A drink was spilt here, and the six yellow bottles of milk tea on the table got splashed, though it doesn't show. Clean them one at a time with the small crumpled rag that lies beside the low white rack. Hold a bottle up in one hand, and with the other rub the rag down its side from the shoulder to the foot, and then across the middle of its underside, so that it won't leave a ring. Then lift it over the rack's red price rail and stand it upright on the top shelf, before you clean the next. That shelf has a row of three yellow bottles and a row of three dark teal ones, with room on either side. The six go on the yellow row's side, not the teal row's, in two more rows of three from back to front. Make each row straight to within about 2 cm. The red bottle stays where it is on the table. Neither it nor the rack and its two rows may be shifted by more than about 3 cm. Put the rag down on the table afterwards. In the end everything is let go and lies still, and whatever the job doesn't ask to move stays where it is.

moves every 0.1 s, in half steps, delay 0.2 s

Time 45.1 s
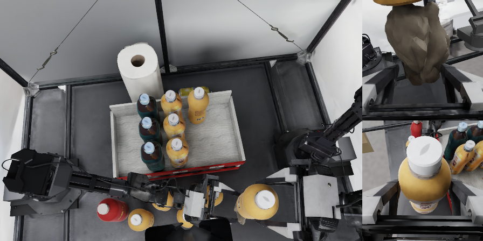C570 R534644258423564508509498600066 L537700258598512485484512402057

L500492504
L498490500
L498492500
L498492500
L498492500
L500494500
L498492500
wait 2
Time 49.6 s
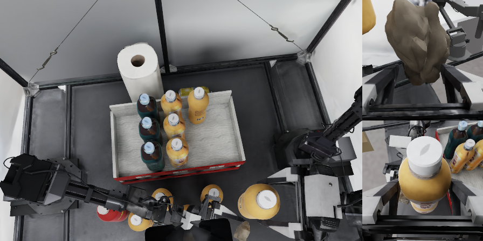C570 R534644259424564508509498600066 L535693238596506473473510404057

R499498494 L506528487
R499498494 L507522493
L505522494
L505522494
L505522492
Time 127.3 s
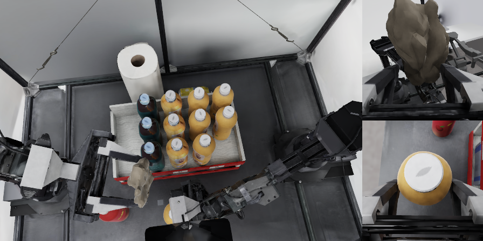C570 R494709254439578488482500598067 L483621265599503484484510402057

R613360515499516508490
R597350515499516508490 L521504496
R585334512499516510490 L541506493498500496490
R571328512499516508490 L580512487497500492490
R565322513497518508490 L606510484498500486490
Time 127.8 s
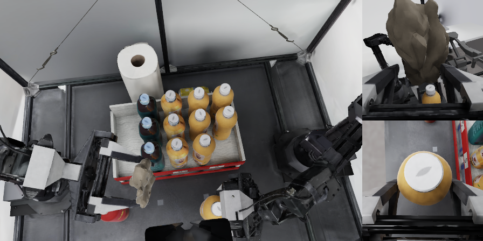C570 R519684256438578498495498600067 L485621264599503484484510402057

R555338514497516508490 L625516482498498484490
R545364511499516506490 L629514482498498482490
R530404505500512504490 L614510485498500484490
R520430502500508502490 L598506487498500486490
R508460501 L569500492497500490490
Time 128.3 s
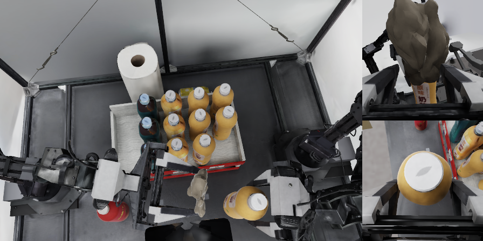C570 R532652258436576504506499600067 L510626260599494484485510402057

R500480502 L545492495497500490490
R496488500 L520486500499500492490
R496490498 L506484503
R496492498 L496484504
R496494498 L493484505
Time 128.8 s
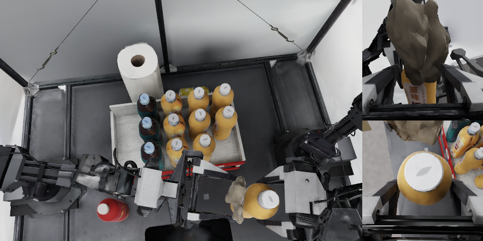C570 R535646258436577506508499600067 L524629258598489484485510402057

R498494498 L493486505
R498494500 L493486505
L494488501
L494488501
L492488501
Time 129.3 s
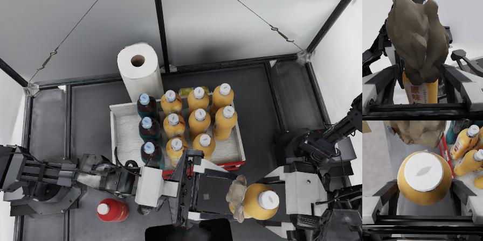C570 R534645258435576506509499600067 L524628259598488484485510402057

L496492502
L496492502
L494492501
L496496502
hold
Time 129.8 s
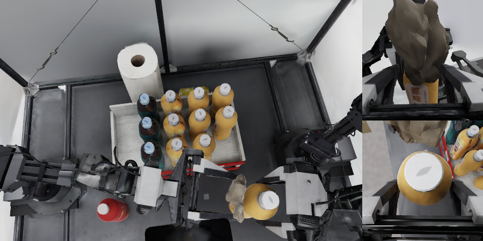C570 R534645258435576506509499600067 L524628259598487484485510402057

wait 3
L500504498
hold
hold
L502504498
hold
L512500497
L527502497498500498490
L531510493
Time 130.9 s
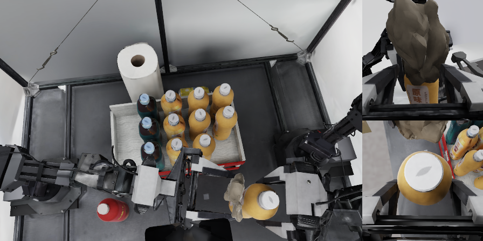C570 R534645258435576506509499600067 L523626259598487484486510402057

L535522496
L519528496
L506532499
L502552498
L502568498
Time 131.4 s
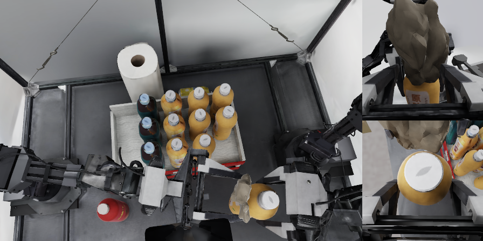C570 R534645258435576506509499600067 L526627259597484484486509401057

R498500500502500502490 L506582497
L513594495
R498498502500500504490 L517604492503502506490
R496500502499500506490 L517604492505502507490
R495500506501502506490 L519606494503500506490
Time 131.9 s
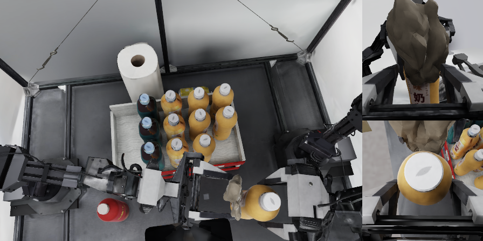C570 R535645257435576506507499600067 L524636259597482485487508401057

R497496510499502508490 L519608496501500508490
R499494512499504510490 L517610496501500508490
R499494510499502510490 L517610496501500508490
R501496506499502508490 L516610498501500508490
R501496506499502508490 L515608496501500508490
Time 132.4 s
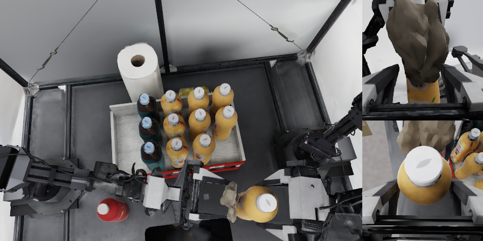C570 R534645257432573506507498600067 L525650258597481485486509401057

R502498504501502508490 L515610496501500508490
R504498504501500508490 L515612496501500508490
R504498502499500508490 L513616495503500506490
L510618497501500506490
R504500500500500504490 L508622497
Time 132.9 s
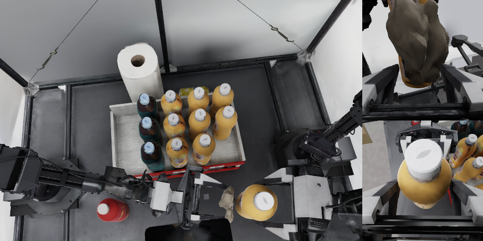C570 R533645258428569507509498600067 L526668258597482485486509401057

R504504498502498504490 L504626496
R506504499 L510622497503500510490
R504502498 L516614498504500515490
R502502498502500502490 L532578500507498525490
L546552503510498533490
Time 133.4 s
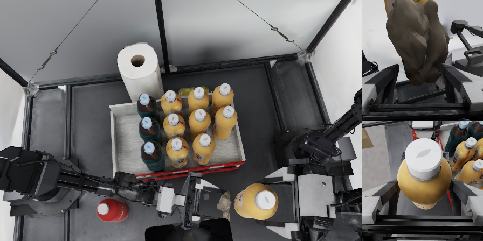C570 R534645258426567507508499600067 L527689258598485484485509401057

R500500500500500504490 L546526501508498533490
L542516507507498527490
L528502503504498517490
L516488500503500508490
L510480499
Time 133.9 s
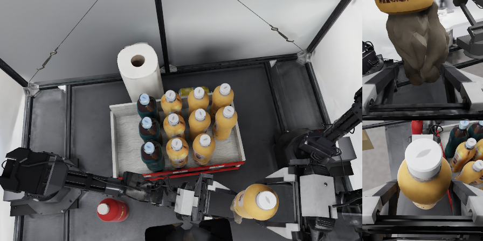C570 R534645258425566507508499600067 L535697258599505485485511402057

L506478499
L502482482500502500490
L498484466498506498490
L496486449498510496490
L493488433500512496490
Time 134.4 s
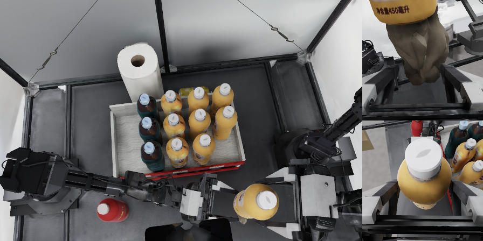C570 R534645258425565507508499600067 L536695258598509485484512402057

L492490425500514498490
R500502504 L491490415500516496490
R500504504 L490494408500516496490
R500502504 L491500404500516496490
R498502504 L490502408500516496490
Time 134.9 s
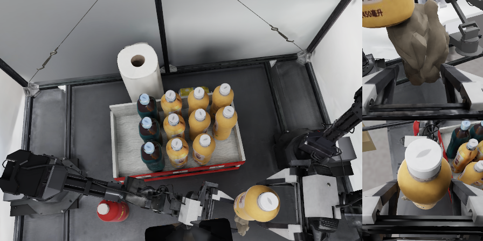C570 R534644257424565506508500600067 L535695250598509480479511403057

R498500504 L491510417500516496490
L497522439502510500490
L501524456500508500490
L501518472
L502512482
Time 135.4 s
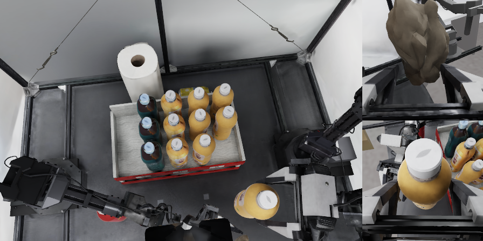C570 R534645258425566507509499600067 L533696234595507470470512406057

L503508488
L503508490
L501506488
L501508492
L501504492
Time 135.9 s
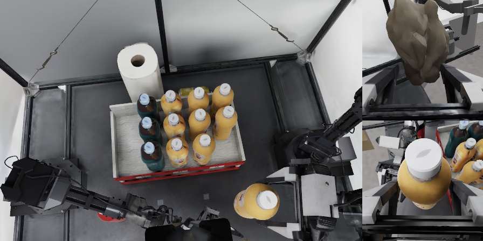C570 R534645258425565507508499600067 L533697232595507469468512406057

L500500496
L500504496
hold
hold
hold
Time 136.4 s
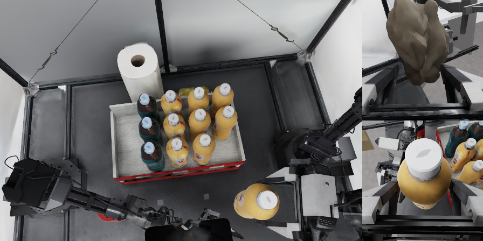C570 R534645258425565507508499600067 L533698231595507469468512406057

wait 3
R501500524500508500490 L477490509
R502502553500514500490 L456486517
R507530595500530500490 L411472536501498506490
R512556628500542502490 L379460555503496510490
R514592630500546502490 L392496568506492533490
R513614616500544504490 L417538575512490554490
R504628605502542502490 L451576577513486568490
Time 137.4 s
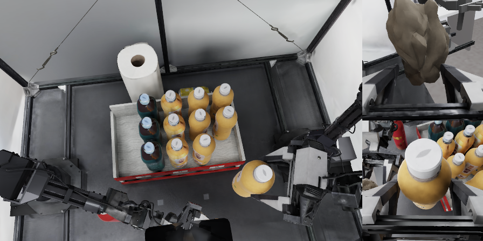C570 R535651274427565521526498597067 L519694236594513469468511406057

R500632605502544500490 L471588575514484572490
R484624607502544500490 L482588568512484572490
R470618605502542500490 L487582563512484572490
R473604577502530500490 L488592557510484574490
R480592550504520500490 L488598557512484574490
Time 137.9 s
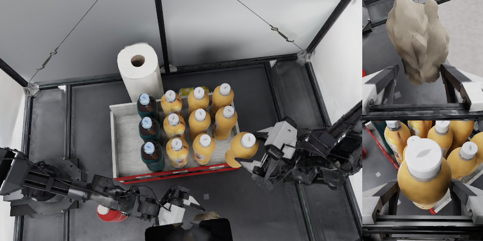C570 R534679297436564543556499583067 L509708250579559481474505404057

R490578519502508498490 L484602551512486574490
R495568509504504496490 L483606542512488574490
R497560506 L480612532512492574490
R499558506 L477618526512494574490
R499550506 L476612519511496566490
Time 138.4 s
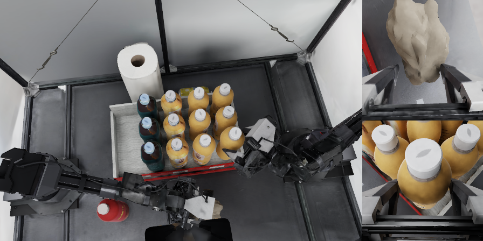C570 R531696305440563549564500577067 L506729259537593494482501402057

R501548508 L476600513509496559490
R501530508 L481572512507498543490
R501516508 L485550510505498531490
R501506508 L491522509502498516490
R501506508 L495508509501498508490
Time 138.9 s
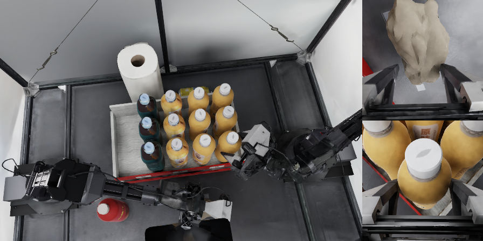C570 R531704305440563549563500577067 L502751261495600501483500401057

R503506508 L497498510
R501504508 L495496508
R502502504 L495496509
L497498506
L497498506
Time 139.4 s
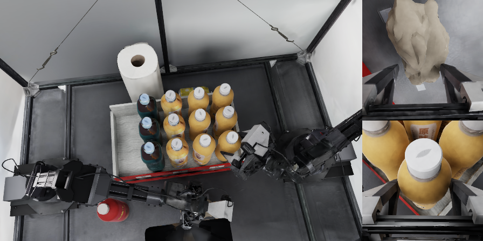C570 R531705305441563551564498576067 L502753262490599502484500401057

hold
hold
hold
hold
R500500498498500502514 L500516498500500502490
L500532500
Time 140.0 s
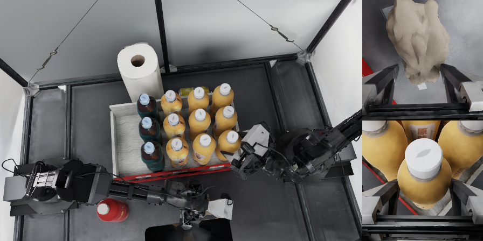C570 R531705306442563551565498576067 L501753262489599502484500401057

R511478489500496500500 L498550500502500504490
R525456479498492500500 L496564500501500506490
R539426460498484500500 L494564499501500508490
R548408451496480500500 L492558499501500506490
R543422457496482500500 L494538499
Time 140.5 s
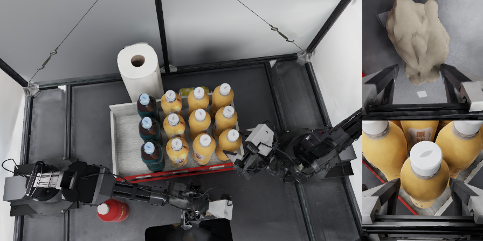C570 R534700305440562551563497577069 L502759262488599502484500401057

R532442465494486499500 L494522501
R517472478496492498500 L494514501
R508488487 L494514499
R503496492 L494512499
R503498492 L494512501
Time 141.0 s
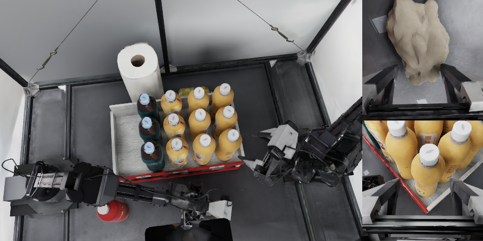C570 R540688298436562545556498583069 L502764262488599502484500401057

R503498492 L496510502
R501500490 L494508499
R501500492 L496506500
R500498496 L496506500
L496506500
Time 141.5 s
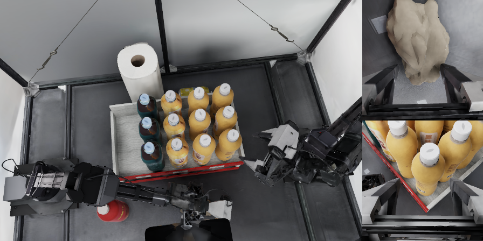C570 R541687298436563544556498583069 L502764262487599502484500401057

L498504500
L496504500
hold
hold
hold
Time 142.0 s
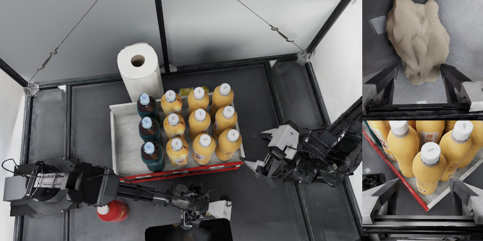C570 R541687298436563544555498583069 L501765262487599502484500401057

L500500500500500502514
L498500498500500502513
L500498498500500500511
L504494496
L506496497
L506496497
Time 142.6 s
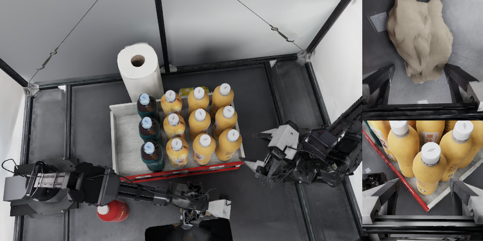C570 R541687297436563544555498583069 L500766263485599502485500401068

L504496496
L504472496
L504446496
L504412496
L508380499
L510384501499500492500
L508404499499500492500
L508436499499500494500
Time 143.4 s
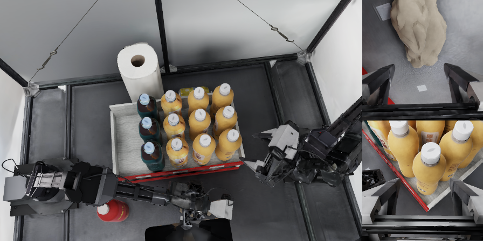C570 R541687298436563544555498583069 L500755263483598503485500401069

L506456499
L506468501499500494500
L506472501501500494500
L506474501501500494500
L504472498499500494500
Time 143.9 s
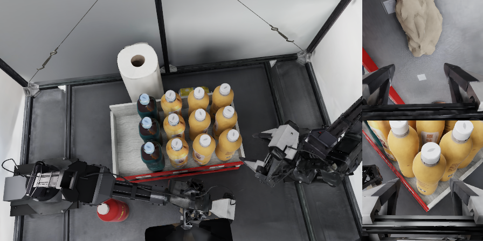C570 R541687298436563544555498583069 L501749263483598503485500401069

L506476501499500494500
L504484500
L502494502
hold
hold
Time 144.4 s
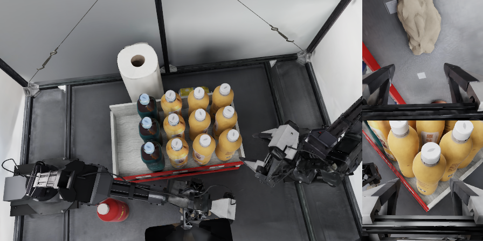C570 R541687298436563544555498583069 L501746262485599502485500401069

hold
hold
hold
hold
hold
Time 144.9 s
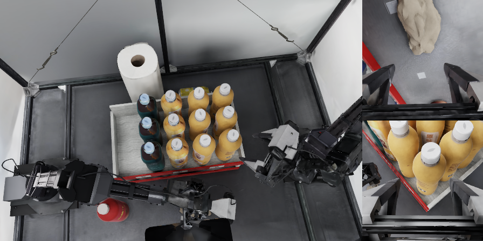C570 R541687298436563544555498583069 L501745262485599502485500401069

hold
hold
hold
hold
hold
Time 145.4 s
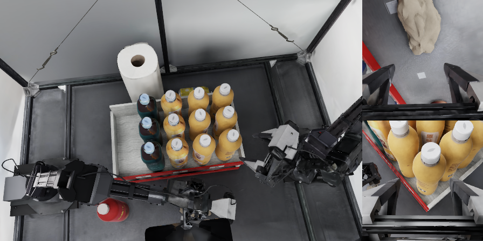C570 R541687298436563544555498583069 L501745262485599502485500401069

hold
hold
hold
hold
hold
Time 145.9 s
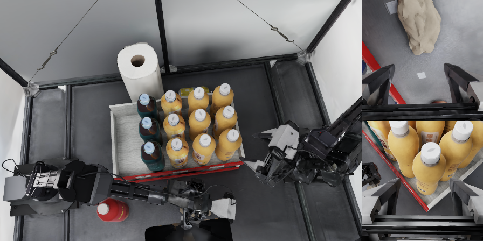C570 R541687298436563544555498583069 L501745262485599502485500401069

done
